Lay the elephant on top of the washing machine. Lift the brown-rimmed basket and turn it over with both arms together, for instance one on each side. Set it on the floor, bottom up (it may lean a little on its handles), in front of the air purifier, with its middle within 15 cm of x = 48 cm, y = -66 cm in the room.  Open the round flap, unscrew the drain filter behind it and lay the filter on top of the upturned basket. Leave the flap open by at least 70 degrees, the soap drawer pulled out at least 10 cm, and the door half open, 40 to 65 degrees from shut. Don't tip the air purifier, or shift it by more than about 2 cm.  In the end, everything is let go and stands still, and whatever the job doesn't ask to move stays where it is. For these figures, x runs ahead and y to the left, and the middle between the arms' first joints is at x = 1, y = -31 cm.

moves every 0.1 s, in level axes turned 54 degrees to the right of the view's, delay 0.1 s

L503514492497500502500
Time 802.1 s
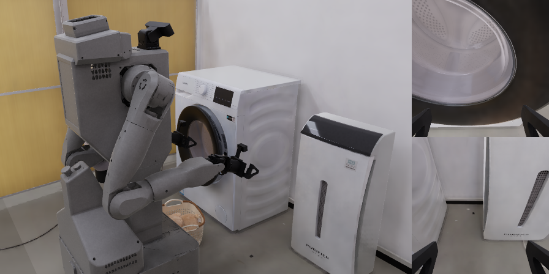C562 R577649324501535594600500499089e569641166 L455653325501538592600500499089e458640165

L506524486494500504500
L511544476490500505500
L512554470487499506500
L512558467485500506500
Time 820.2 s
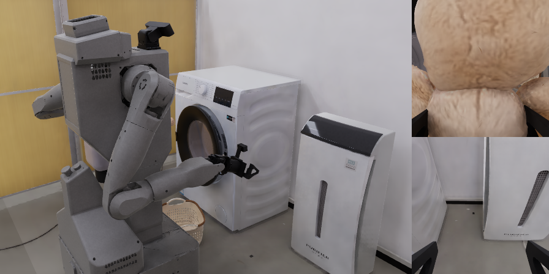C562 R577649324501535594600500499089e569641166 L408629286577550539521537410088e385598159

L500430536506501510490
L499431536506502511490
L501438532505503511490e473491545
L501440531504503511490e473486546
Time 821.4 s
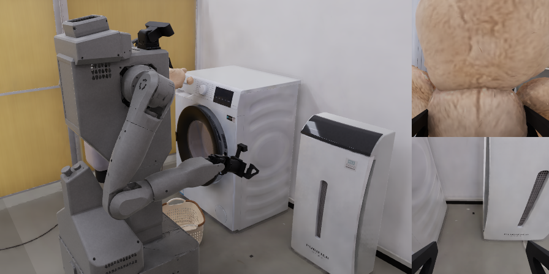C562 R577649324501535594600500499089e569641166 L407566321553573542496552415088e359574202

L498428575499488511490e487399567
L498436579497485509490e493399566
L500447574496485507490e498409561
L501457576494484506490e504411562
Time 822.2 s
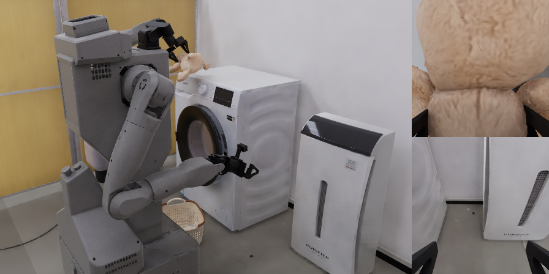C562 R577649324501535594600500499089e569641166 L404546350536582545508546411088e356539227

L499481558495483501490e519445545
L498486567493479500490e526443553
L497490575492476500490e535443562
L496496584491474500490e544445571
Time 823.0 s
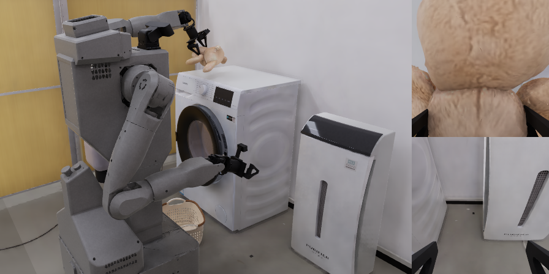C562 R577649324501535594600500499089e569641166 L402541385519587545540535415087e371512256

L502527558497490500490e539485551
L502520538498494501490e527492534
L502510519e514497517
L501500505
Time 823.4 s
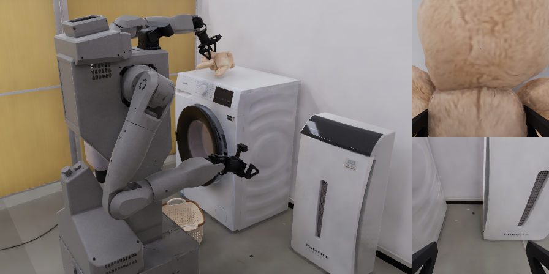C562 R577649324501535594600500499089e569641166 L402550402513589543548532418087e381507270

L499494501
L498495501
L498495501
L498496501
L498496501
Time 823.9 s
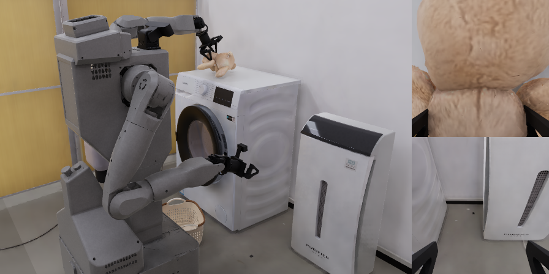C562 R577649324501535594600500499089e569641166 L403550402513589543548532418087e382507271

L499497501
hold
hold
hold
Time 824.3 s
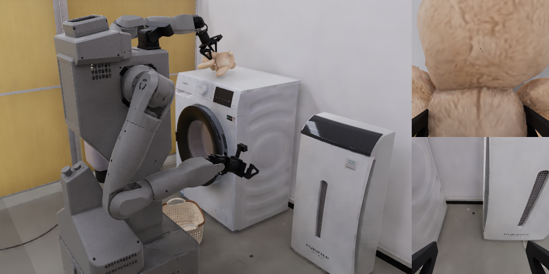C562 R577649324501535594600500499089e569641166 L402549402514589543549532419087e382507271

L500507500
L500515501499499500490
L500518500
L501517499e504493501
L501512499499500500514e504491500
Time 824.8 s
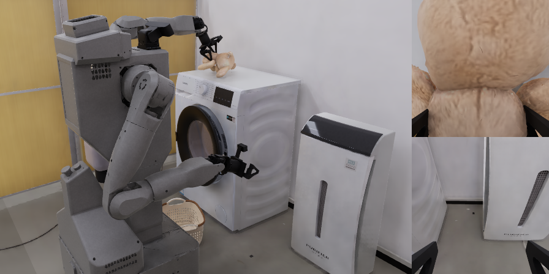C562 R577649324501535594600500499089e569641166 L402551403514589544550532420087e382507271

L502509499
L504508500499501503500
L503508499
L501507498
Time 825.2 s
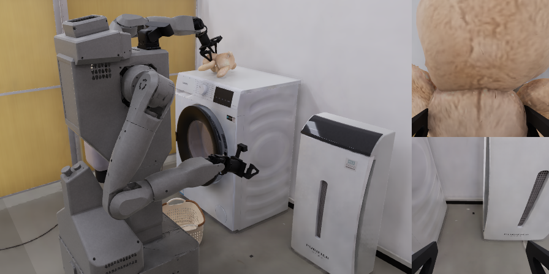C562 R577649324501535594600500499089e569641166 L402552403514588545551532420090e383505271

L501506499
L501504499
L501502498492500496500
L501499498485500492500
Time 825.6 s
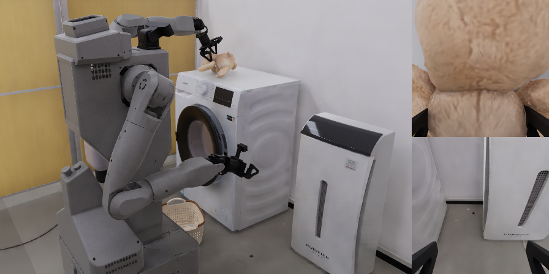C562 R577649324501535594600500499089e569641166 L402552403514589543551531420090e384505272

L501498499482500489500
L501498501483500490500
L499495500490500494500e523493519
L498492499497500499500e514487506
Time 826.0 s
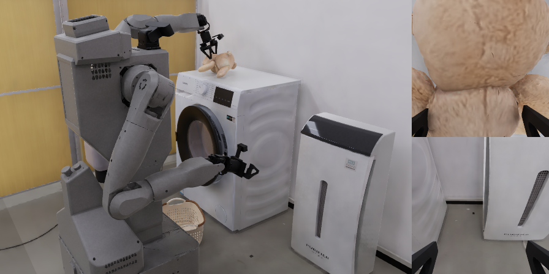C562 R577649324501535594600500499089e569641166 L402550402526594524553507415090e392505280

L495479495
L493468493
L492470495
L493472498
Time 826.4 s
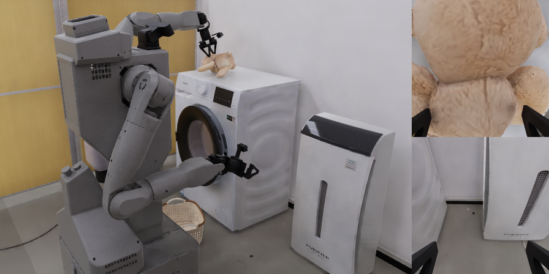C562 R577649324501535594600500499089e569641166 L401546400527594520552503415090e395501282

L497484499e506489498
L499492500e505492500
L501493501
L501494502
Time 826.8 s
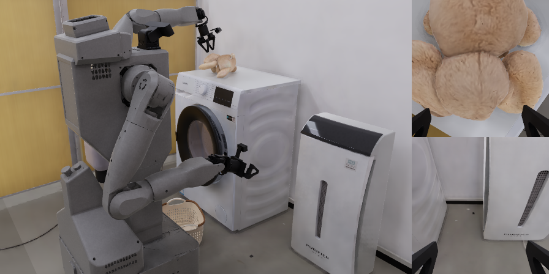C562 R577649324501535594600500499089e569641166 L399541399527594521553504415090e396498280

L499495501
L498496501
L499497501
L499497500
L499498500
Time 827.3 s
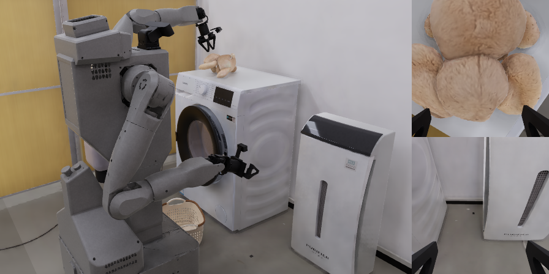C562 R577649324501535594600500499089e569641166 L400540399527594521553504415090e396498280

hold
hold
L494500487504497497482
L489500473508495495482
L480499452513493490462e437503423
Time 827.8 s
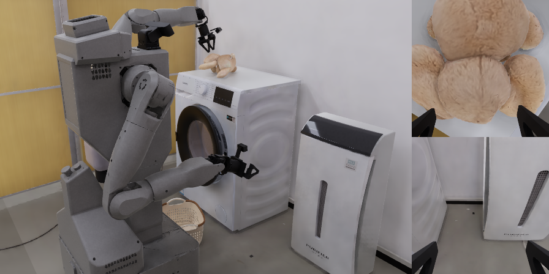C562 R577649324501535594600500499089e569641166 L400541398527593524553507416076e393497277

L475496452514492490472e438512423
L481498452513492490485e443521426
L487502456513493490482e448530431
L490505459513493490482e452538436
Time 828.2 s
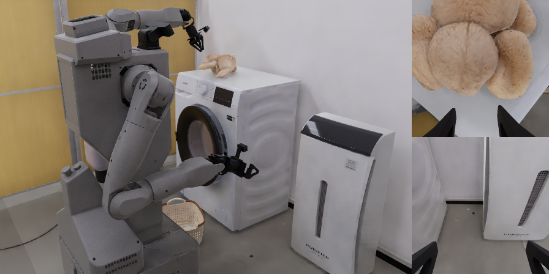C562 R577649324501535594600500499089e569641166 L392540387531587538560513421037e377499258

L488510454517492489490e447560426
L487519452520490487490e446586421
L487526450524488485490e448616417
L490534450528486483490e454649417
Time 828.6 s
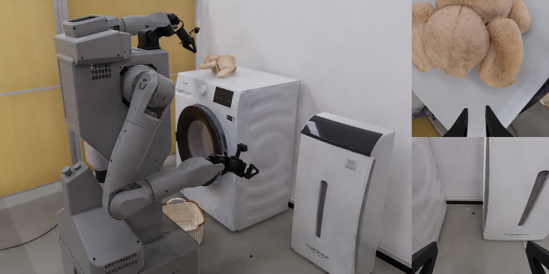C562 R577649324501535594600500499089e569641166 L389542377534579550566518427014e366510242

L493543448531484481500e466683418
L494551448535482479500e481710418
L494563445538479477500e498730415
L498567447544477474496e516746412
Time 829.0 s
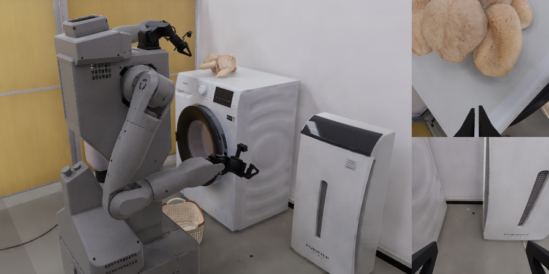C562 R577649324501535594600500499089e569641166 L386548371536571560572520433004e358526232

L503575446548475472500e536758410
L506576447549475472500e550757411
L507573450548475472500e559747415
L509575450550474471500e573745415
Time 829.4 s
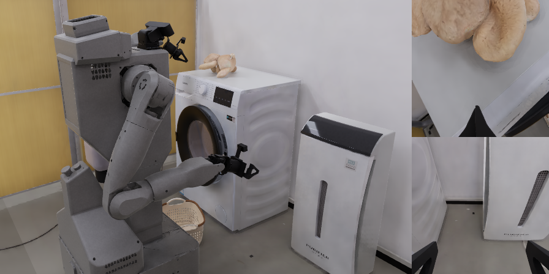C562 R577649324501535594600500499089e569641166 L383557367537562570577522440000e356546223

L510570452548474472500e579732419
L511572452550473471500e592728419
L511567454548473472500e596714424
L511570453549472471500e608709424
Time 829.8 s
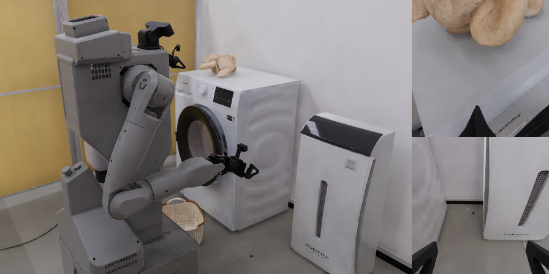C562 R577649324501535594600500499089e569641166 L382566363537549579581524447000e357566215

L512565455547473472500e609694429
L511568454548472471500e621689430
L511563456545473473500e619672435
L511567455546472471500e629666437
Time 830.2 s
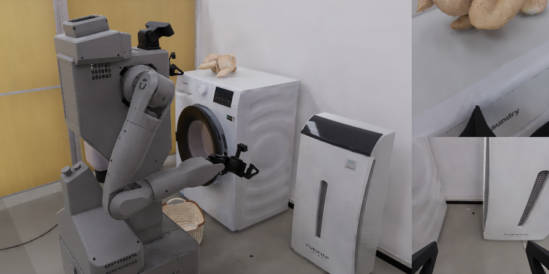C562 R577649324501535594600500499089e569641166 L382574360534533588587525457000e363586207

L511562457543474473500e625650442
L511568458544473472500e634645446
L511561461540475474500e626628452
L510566461541474473500e634622457
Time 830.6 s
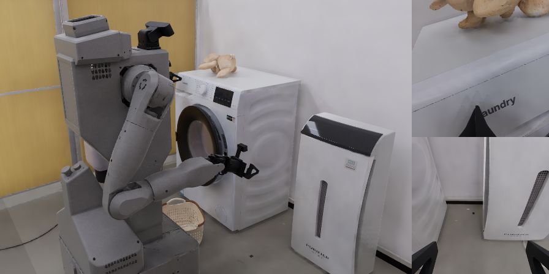C562 R577649324501535594600500499089e569641166 L382582357528514595592523469000e374604201

L510559464537477475500e623606463
L510561474536477475500e621598477
L510561484536478475500e619590492
L510554495532481477500e606577505
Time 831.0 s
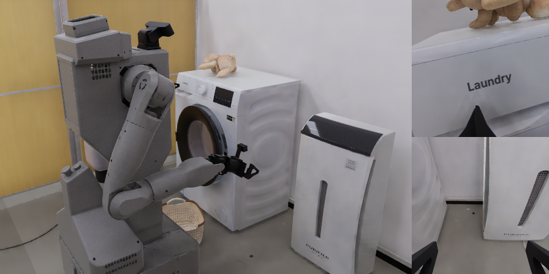C562 R577649324501535594600500499089e569641166 L382591353519494598597517482000e389620195

L510547505527484479500e592564516
L509539507521487482500e574550517
L510528506515491487500e556535515
L509517504509495491500e536522511
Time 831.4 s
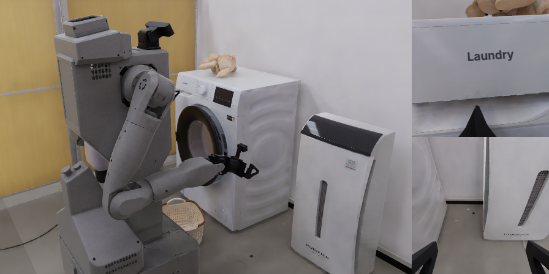C562 R577649324501535594600500499089e569641166 L383601353504472596600505497000e406634196

L504507502504498496500
L498497501
L496495500
L500498501
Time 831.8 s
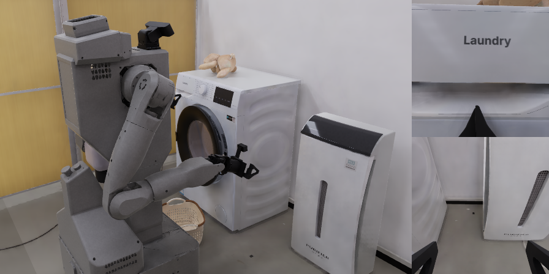C562 R577649324501535594600500499089e569641166 L385604354499466594600500500000e414639198

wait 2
L501499503
L501498506
L501497508
L500496508
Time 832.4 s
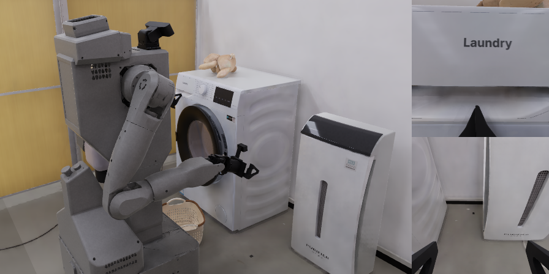C562 R577649324501535594600500499089e569641166 L385604355500466594600500500000e414639200

L499496507
L500497507
L500498508
L501498508
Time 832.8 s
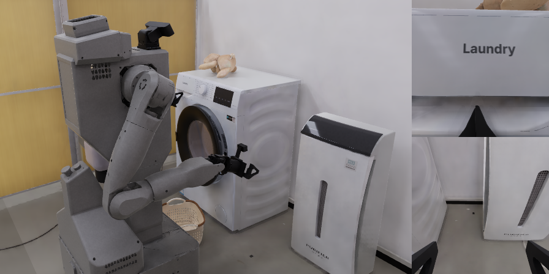C562 R577649324501535594600500499089e569641166 L385602357499465594600500500000e413639203

L500498507
L500498506
L500499506
L500500506
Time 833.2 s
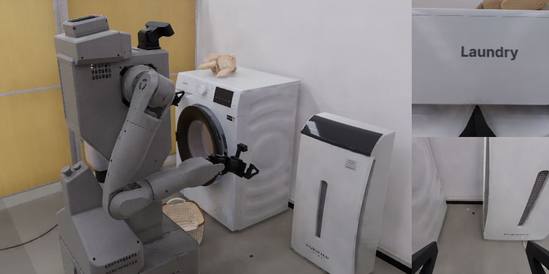C562 R577649324501535594600500499089e569641166 L385601360500465594600500500000e413639205

L500500505
L500500505
L500500500500500500500
hold
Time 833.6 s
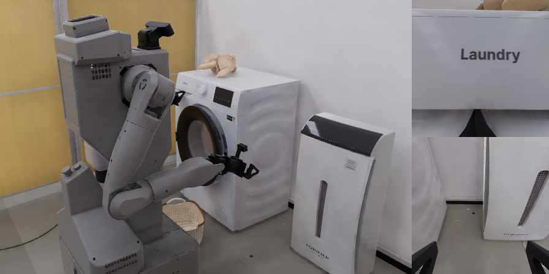C562 R577649324501535594600500499089e569641166 L385600361500465594600500500000e413639206

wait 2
L500494500
L500487499
L500489494
L500489489
L500490475
L500490464
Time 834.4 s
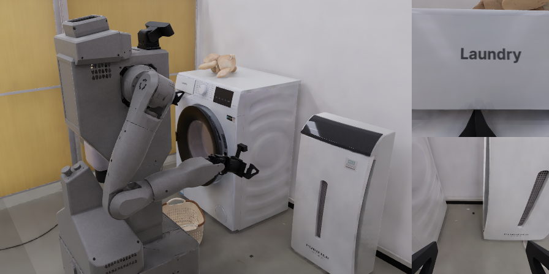C562 R577649324501535594600500499089e569641166 L385601359499468595600500501000e412638203

L500489470503500500500
L501489470503500500500
L500490467503500499500
L500488464504500500500
